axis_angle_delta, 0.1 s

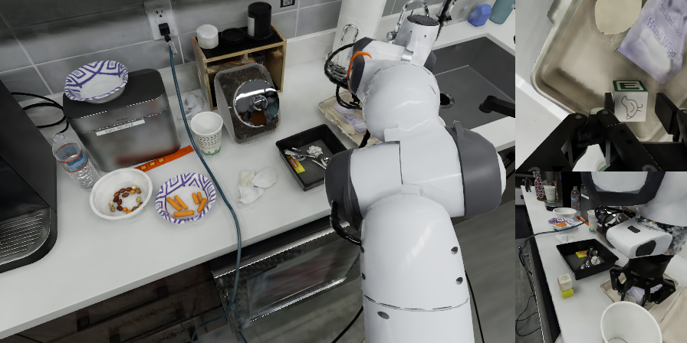R 426 -634 31, -1 0 -100, 37 -93 0, 45. Camera 165 112 759, 43 -41 -80, -68 -73 0

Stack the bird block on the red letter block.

position: 0.0 0.0 -0.1; rotation: 0.14 -0.86 0.49 0.3; gripper: 4.6
